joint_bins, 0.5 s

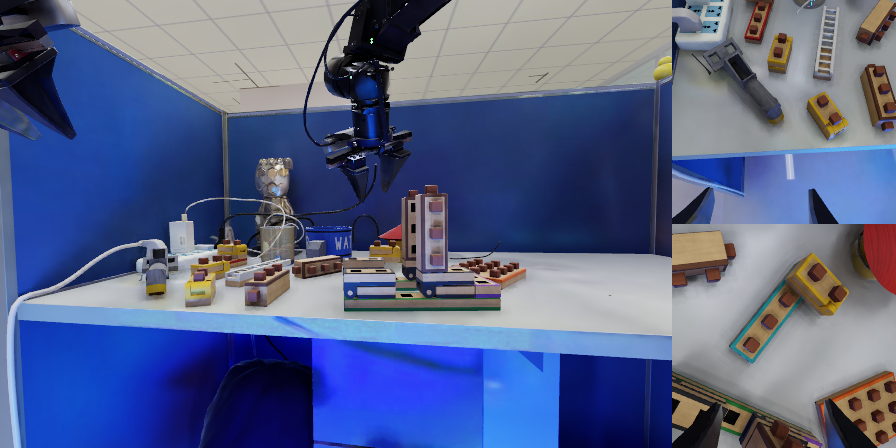R joints 32 125 123 -62 20 -7, 478 -85 157, 49 -8 -87, 47 -82 34, 50. L joints -2 44 45 -40 8 8, 263 275 212, 75 -17 -64, -22 -98 0, 45. Camera -54 -23 124, 100 1 -4, 1 -100 -1

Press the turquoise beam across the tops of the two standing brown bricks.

120 153 140 144 126 191 147 128 128 128 128 128 128 133
